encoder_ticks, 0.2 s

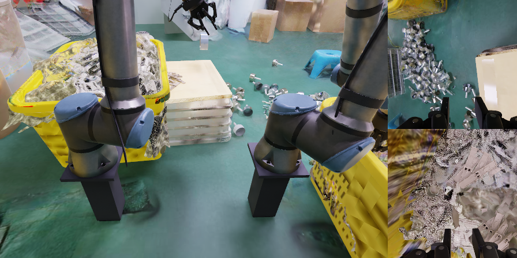R joints -150 -103 -139 -29 91 4, 72 -691 253, -1 1 -100, -90 -44 1, 29. L joints -104 -100 -94 -66 55 163, 505 -114 582, -2 -57 -82, 0 82 -57, 35. Camera -561 5 844, 80 -4 -60, -4 -100 1
344,876,462,1713,3081,2091,29,865,909,981,1299,2678,3899,35

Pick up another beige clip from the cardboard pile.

359,998,487,1574,3084,2078,29,865,909,981,1299,2678,3899,35
